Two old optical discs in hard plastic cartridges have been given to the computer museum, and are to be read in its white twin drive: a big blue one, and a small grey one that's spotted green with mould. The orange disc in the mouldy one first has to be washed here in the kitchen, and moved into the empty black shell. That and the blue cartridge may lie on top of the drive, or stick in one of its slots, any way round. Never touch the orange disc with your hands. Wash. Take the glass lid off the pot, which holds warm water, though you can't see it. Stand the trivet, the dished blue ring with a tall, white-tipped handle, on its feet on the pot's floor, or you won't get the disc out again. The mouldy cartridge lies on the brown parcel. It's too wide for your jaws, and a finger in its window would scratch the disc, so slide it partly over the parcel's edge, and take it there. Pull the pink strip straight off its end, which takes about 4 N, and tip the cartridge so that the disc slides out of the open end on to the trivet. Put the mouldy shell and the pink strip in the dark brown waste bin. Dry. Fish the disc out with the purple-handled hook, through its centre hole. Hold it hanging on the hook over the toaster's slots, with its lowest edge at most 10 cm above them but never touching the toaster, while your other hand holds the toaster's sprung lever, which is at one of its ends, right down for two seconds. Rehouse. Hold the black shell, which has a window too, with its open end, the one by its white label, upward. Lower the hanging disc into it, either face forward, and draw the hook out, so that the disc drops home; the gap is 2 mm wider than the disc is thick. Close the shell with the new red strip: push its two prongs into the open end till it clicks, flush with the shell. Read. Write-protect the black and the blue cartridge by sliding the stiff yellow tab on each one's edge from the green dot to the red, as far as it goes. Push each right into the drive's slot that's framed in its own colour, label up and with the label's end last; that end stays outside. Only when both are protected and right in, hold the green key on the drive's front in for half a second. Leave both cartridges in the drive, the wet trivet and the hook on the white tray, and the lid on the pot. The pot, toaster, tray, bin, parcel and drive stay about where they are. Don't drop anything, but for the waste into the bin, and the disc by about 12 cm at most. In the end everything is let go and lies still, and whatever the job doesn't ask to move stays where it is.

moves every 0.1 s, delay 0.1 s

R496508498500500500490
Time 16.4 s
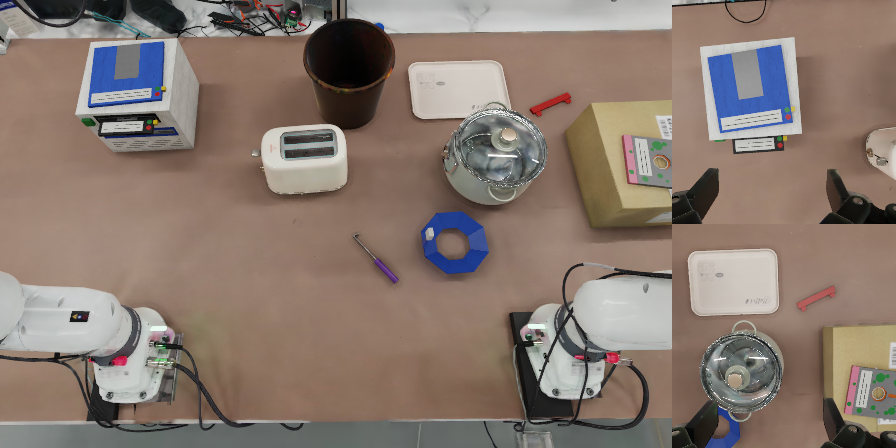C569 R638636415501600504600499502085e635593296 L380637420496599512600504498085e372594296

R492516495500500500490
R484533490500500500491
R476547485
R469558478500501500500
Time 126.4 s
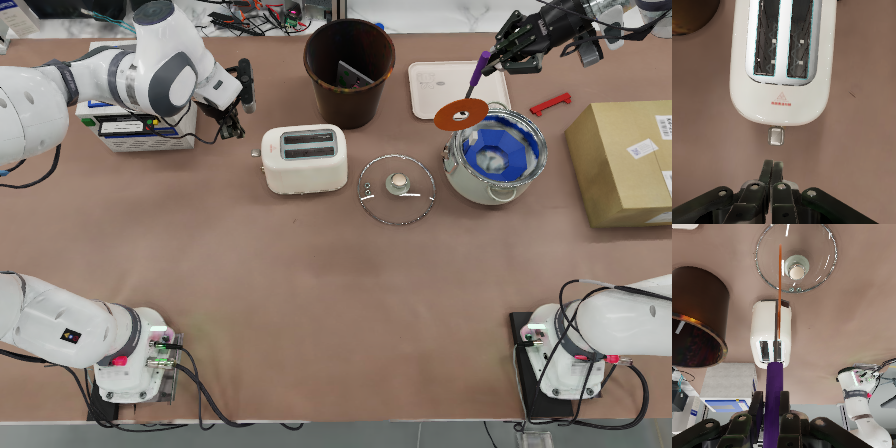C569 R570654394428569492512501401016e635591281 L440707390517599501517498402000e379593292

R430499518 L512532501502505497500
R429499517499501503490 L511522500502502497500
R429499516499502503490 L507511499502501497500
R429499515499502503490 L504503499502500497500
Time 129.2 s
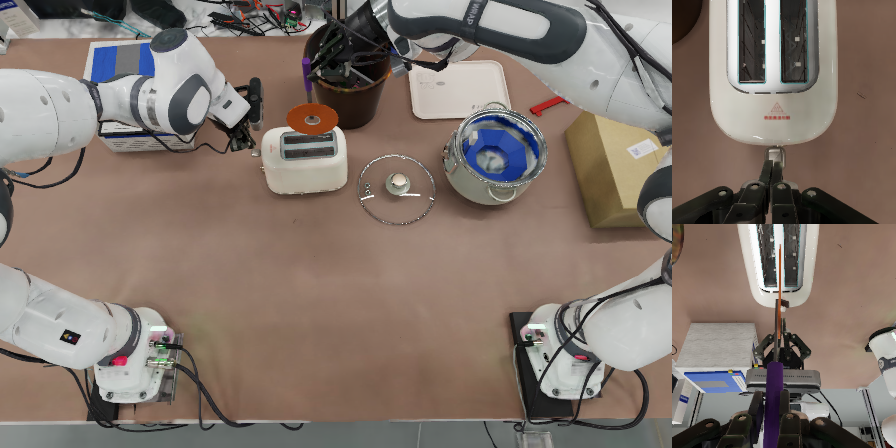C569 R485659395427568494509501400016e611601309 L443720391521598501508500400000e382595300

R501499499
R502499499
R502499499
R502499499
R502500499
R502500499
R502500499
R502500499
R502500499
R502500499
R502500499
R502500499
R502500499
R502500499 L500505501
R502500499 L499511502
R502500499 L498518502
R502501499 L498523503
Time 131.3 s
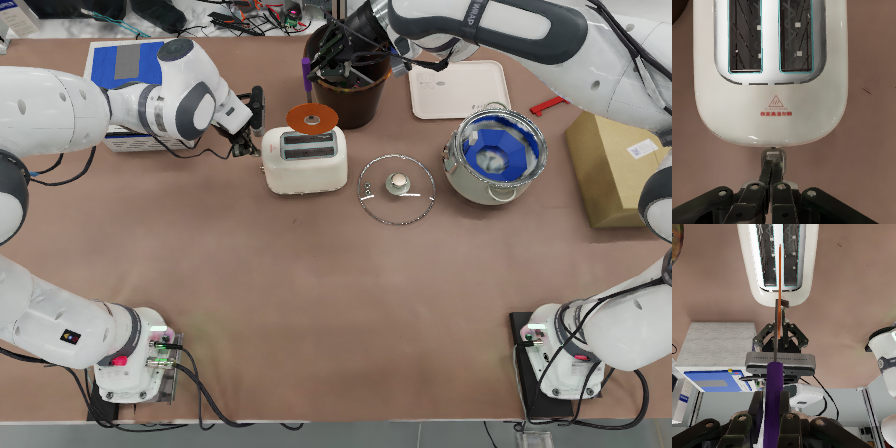C569 R485659395427568494509501400016e611601309 L443729391520598499508498400000e384597305

L500531501
L500532501
L500529501
L500525501
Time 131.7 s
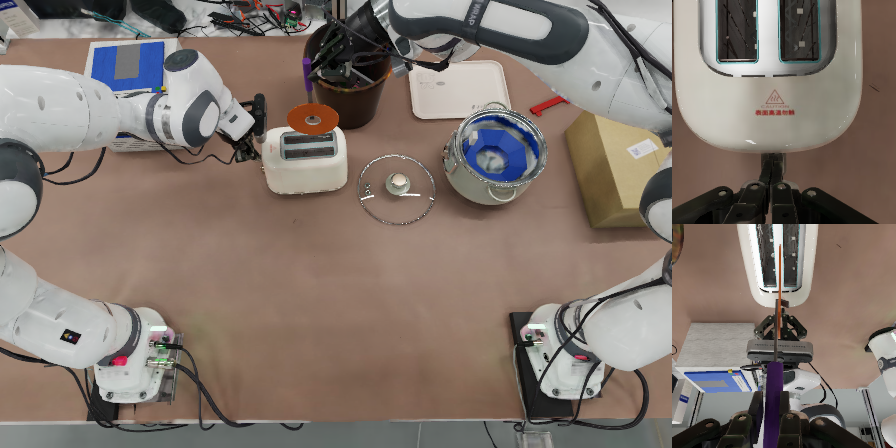C569 R486659395427568494509501400016e611600309 L443735391520598499508497400000e386599309

L500521501
L500517501
L500515501
L500515501503500499500
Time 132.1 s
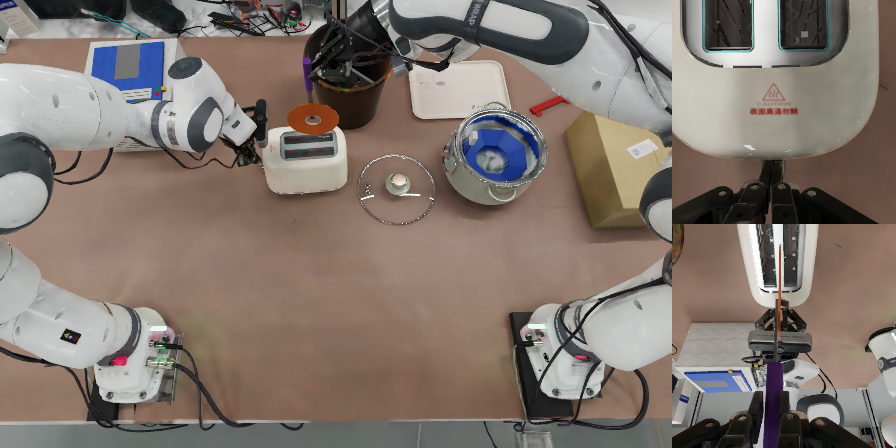C569 R486659395427568494509501400016e611600309 L443740391520598499508497400000e387601312

L500515501503500499500
L500516501
L500517500
L500519500
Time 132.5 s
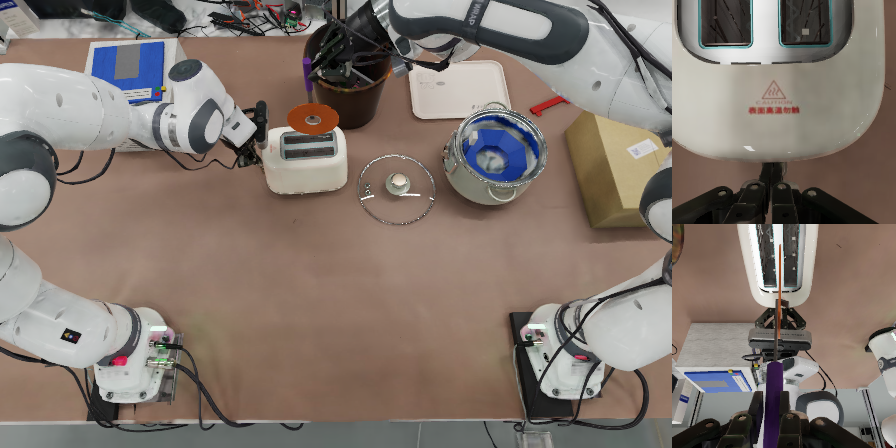C569 R486659395427568494509501400016e611600309 L443741391521598499507498400001e387601312

L500519500
L500519500
L500519500
L500519500
L500519500
L500519500
L500519500
L500519500
L500519500
L500519500
L500519500
L500519500
L500519500
L500519500
L500519500
L500519500
L500519500
L500519500
L500519500
L500519500
L500519500
L500519500
L500519500
L500519500
L500519500
L500519500
L500519500
L500519500
L500519500
L500519500
L500509500
L499499500
L499486500
L498473500
L497461500
L496452498
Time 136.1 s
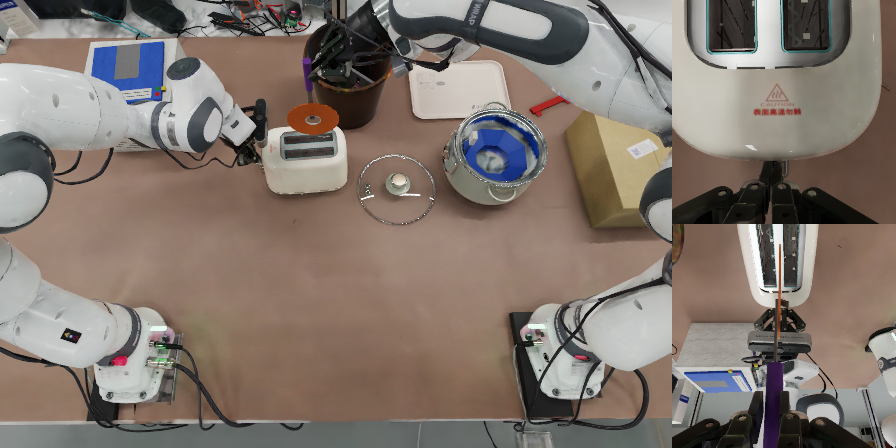C569 R486659395427568494509501400016e611600309 L443739392522598500507498400001e387600311

L493450498501498501500
L489452498500497500500
L476462500495492497500
L463471501491488494500
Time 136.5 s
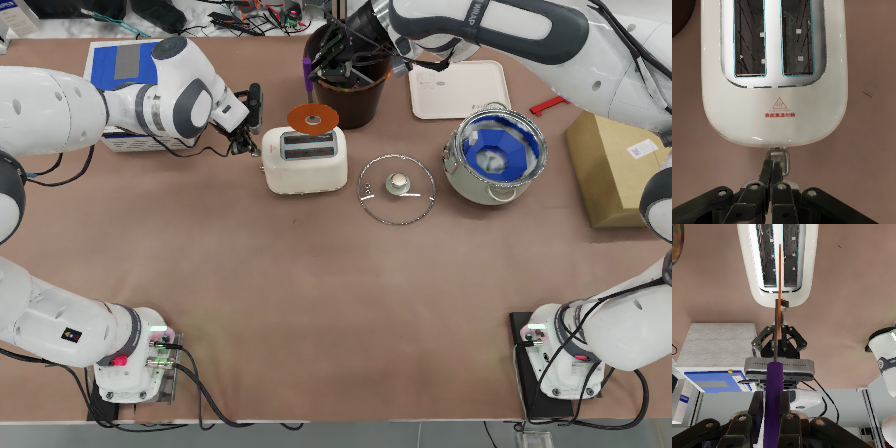C569 R486659395427568494509501400016e611600309 L442725392524597500507498400001e383597303

L446475505485482488500
L434474508482480484500
L425472508480477481535
L422471508479475480535
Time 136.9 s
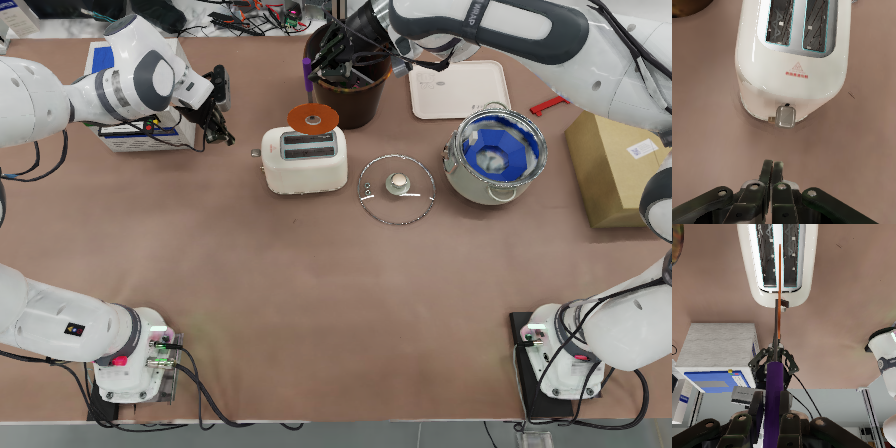C569 R486659395427568494509501400016e611600309 L428718393536593489522480405001e378595301

L423473505479474481535
L425476503479473481523
L426482501479472482511
L426488501479471483500
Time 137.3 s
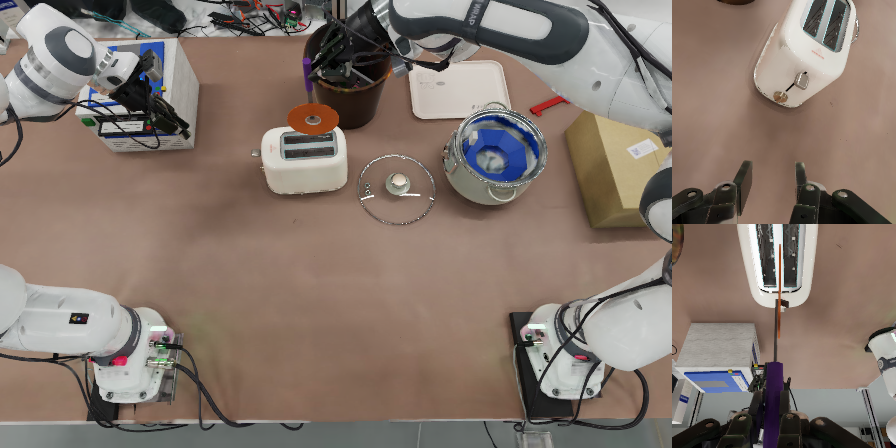C569 R486659395427568494509501400016e611600309 L403709394559579484539454420036e370596303

L424495499478470483500
L424500497478469483500
L424505495478468483500
L425509493479467483500
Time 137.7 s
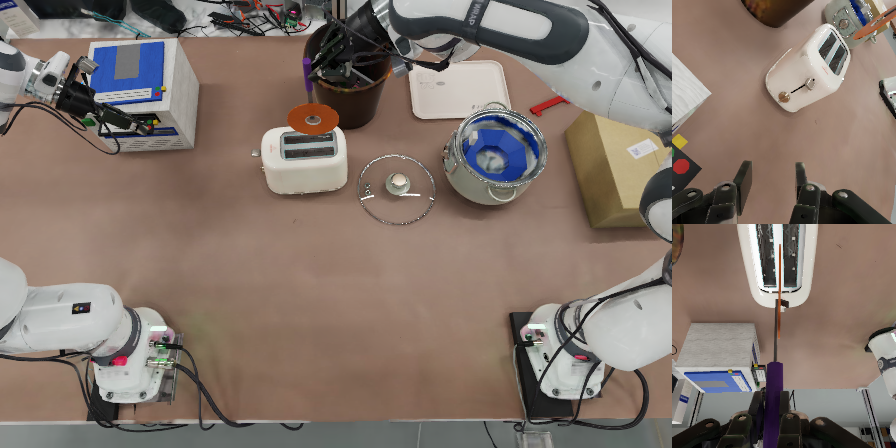C569 R486659395427568494509501400016e611600309 L379706393577563491548433444036e362598307

L428513491480467481500
L431517490482467480500
L436522492484469477500
L440526495485470475500
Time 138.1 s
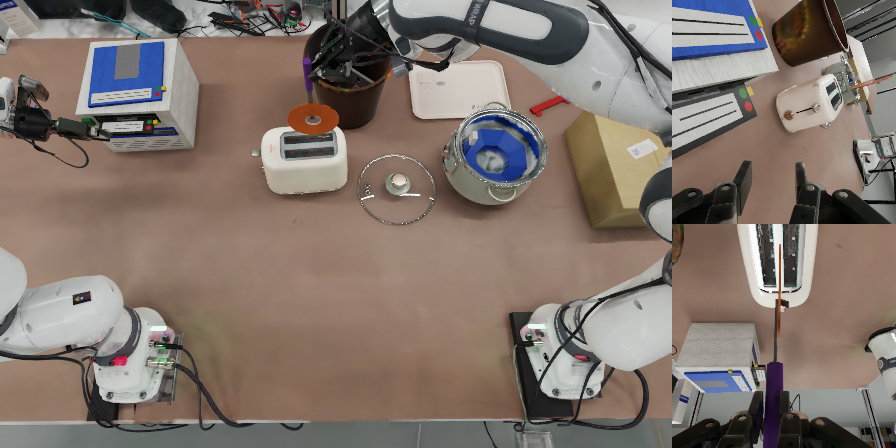C569 R486659395427568494509501400016e611600309 L356708390589545511546416470036e352602312

L448530503486472472500
L453533509487474471500
L464532518488479471500
L472530524489482472500
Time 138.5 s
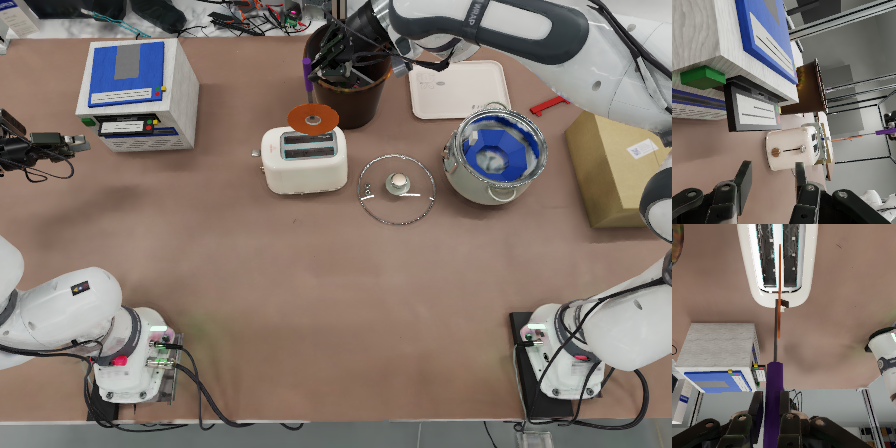C569 R486659395427568494509501400016e611600309 L340715391591520536526404488036e340612320

L488524528490488477500
L501518529491492481500
L511510523492497488500
L515504516492500493500
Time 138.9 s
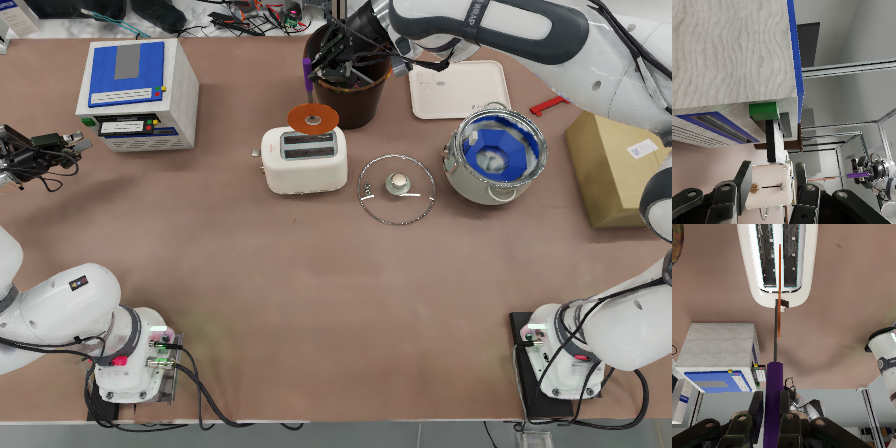C569 R486659395427568494509501400016e611600309 L335722399587501550504400494036e330624328

L511500507493501496500
L506500501493501498500
L503501498493500499500
L503502497493500499500
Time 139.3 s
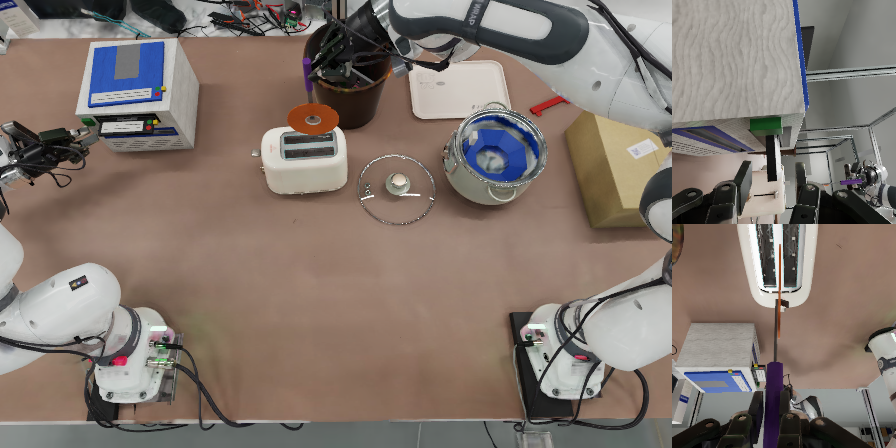C569 R486659395427568494509501400016e611600309 L338722403587497550501400494036e330626330

L503502497493500499500
L503502497493500499500
L503502497494500500500
L503502497495500500500
L503502497497500501500
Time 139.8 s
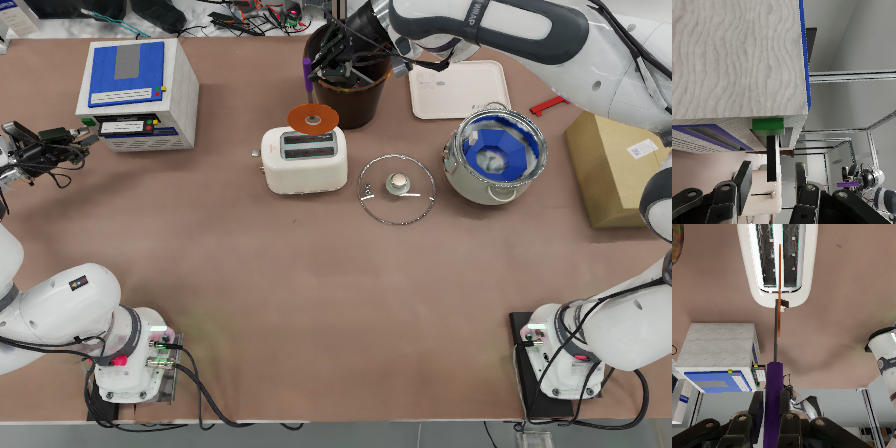C569 R486659395427568494509501400016e611600309 L338722403587498550499400498036e330626330

L503501497
L503500498
L502500498
L501499498
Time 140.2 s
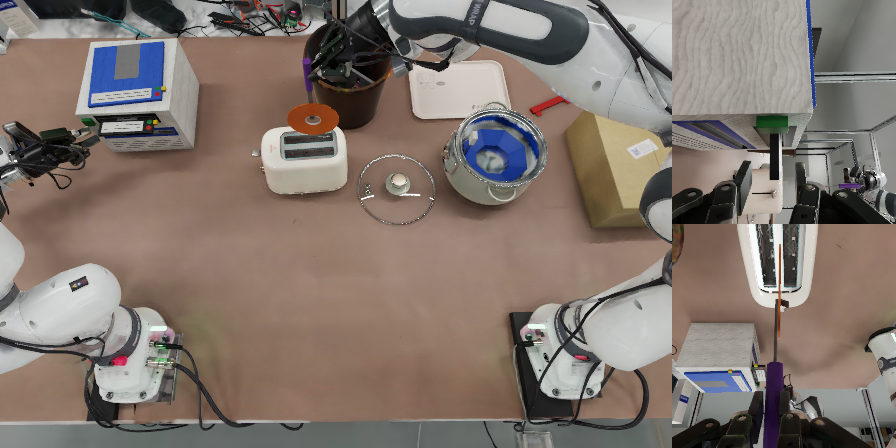C569 R486659395427568494509501400016e611600309 L338722402587499550499400500036e331625330

hold
hold
hold
hold
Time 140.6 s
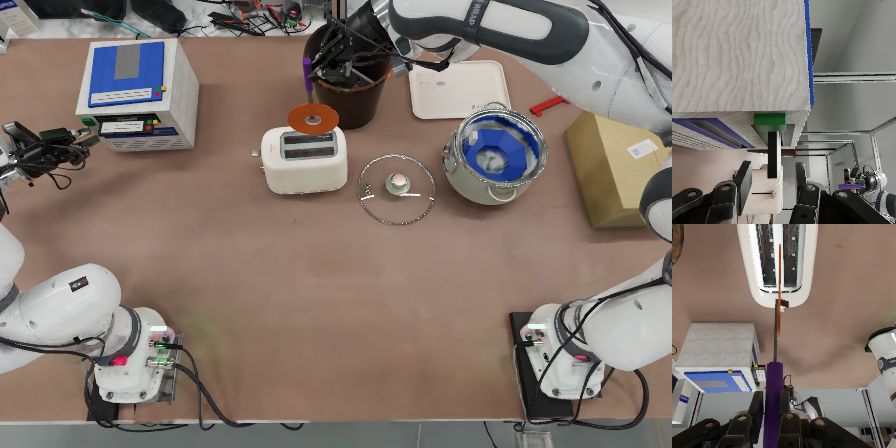C569 R486659395427568494509501400015e611600309 L339722402586500550500400500036e332625329

hold
L506502504
L513503509
L519503513
L522502516
L520500515
L516499514
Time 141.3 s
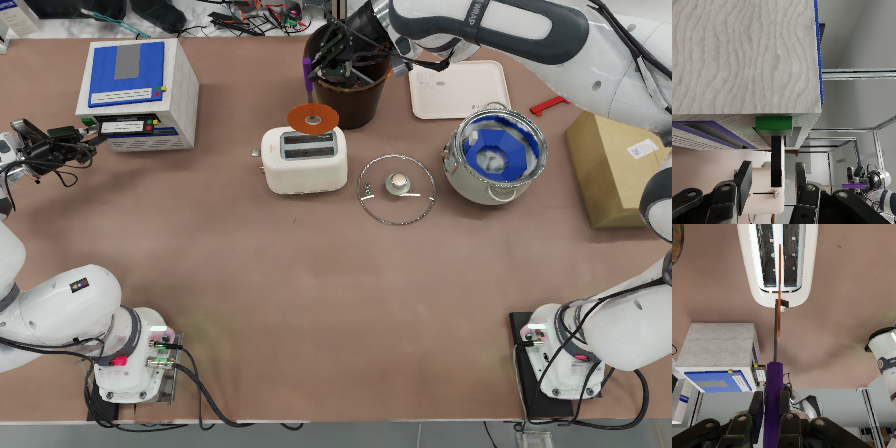C569 R486659395427568494509501400016e611600309 L343723404588501548500400501036e333625330

L509497510
L504497507
L501497505
L500497505
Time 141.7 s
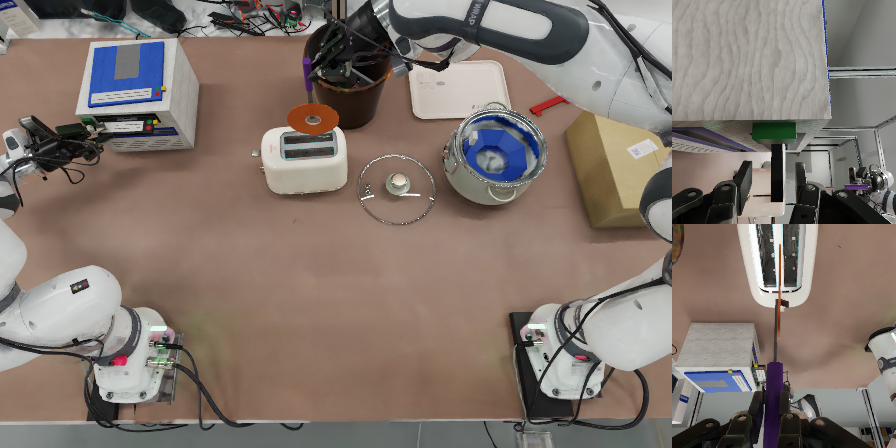C569 R486659395427568494509501400016e611600309 L347723406588501548501400501036e335624331

L499497505
L499497505
L500498504501498499465
L500498503500499499465
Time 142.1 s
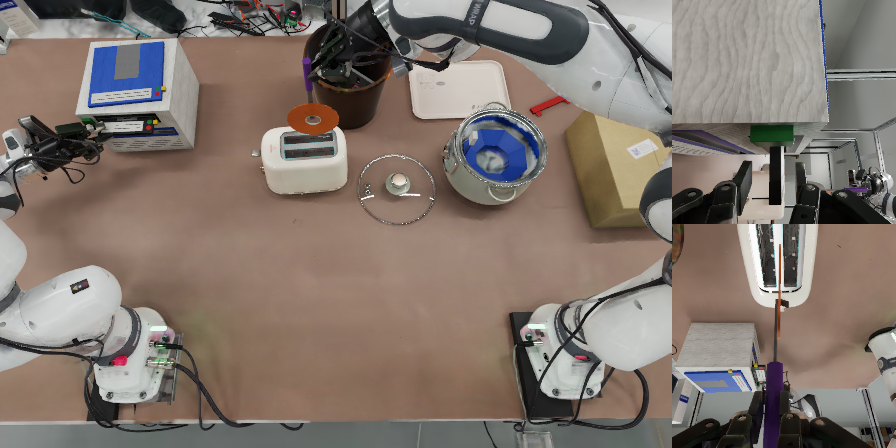C569 R486659395427568494509501400016e611600309 L347723407587500549500400500036e335624331

L500499501500500500465
L499499501500500500480
L498499500500500500491
L498499500500500500491
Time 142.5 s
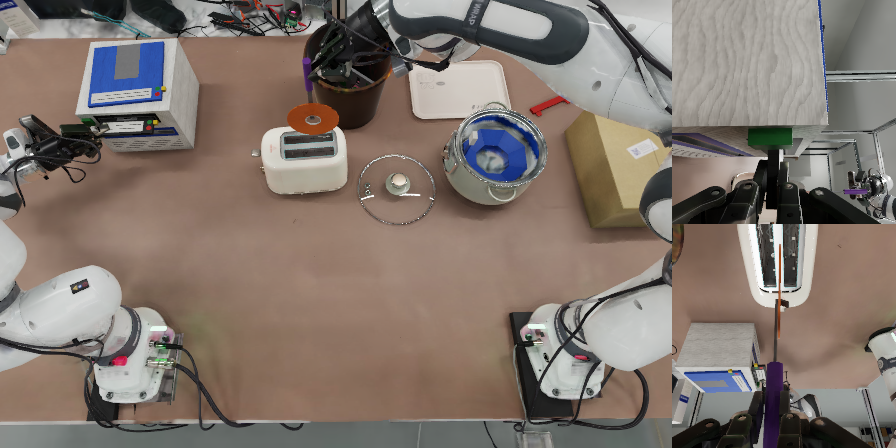C569 R486659395427568494509501400015e611600309 L347723407587500550500400500009e335624331

L498499500500500500491
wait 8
L499500496
L501500492
L501500488
L502500487
L502500483
